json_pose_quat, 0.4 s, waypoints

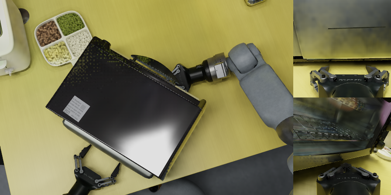R 430 38 10, -25 92 -29, 89 34 31, 0. L 227 156 7, 84 -46 -29, -48 -88 0, 99. Camera 148 35 1146, 21 1 -98, 6 -100 0
{"right": {"position": [0.430, 0.038, 0.010], "rotation": [0.405, -0.377, -0.711, -0.435], "gripper": 0.000}, "left": {"position": [0.227, 0.156, 0.007], "rotation": [0.145, 0.777, -0.199, 0.579], "gripper": 0.099}}

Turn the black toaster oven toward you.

{"right": {"position": [0.426, 0.051, 0.009], "rotation": [0.405, -0.380, -0.708, -0.436]}, "left": {"position": [0.235, 0.151, 0.006], "rotation": [0.146, 0.778, -0.200, 0.577]}}
